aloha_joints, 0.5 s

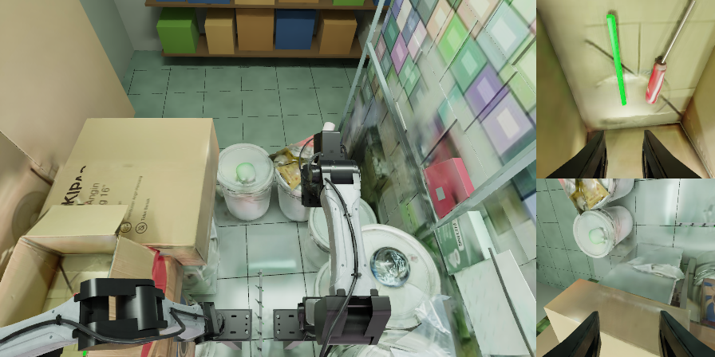R joints 0 77 81 -70 -5 89, 301 -121 367, 40 9 -91, -91 -1 -41, 43. L joints 106 102 90 -79 21 -72, -35 462 288, 34 9 -94, 0 100 9, 28. Camera -94 1 1041, 54 -2 -84, -1 -100 2
[1.857, 1.785, 1.572, -1.376, 0.364, -1.261, 0.29, -0.008, 1.350, 1.416, -1.218, -0.091, 1.555, 0.44]

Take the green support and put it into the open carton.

[1.856, 1.723, 1.657, -1.419, 0.392, -1.264, 0.30, -0.008, 1.350, 1.416, -1.218, -0.091, 1.555, 0.45]
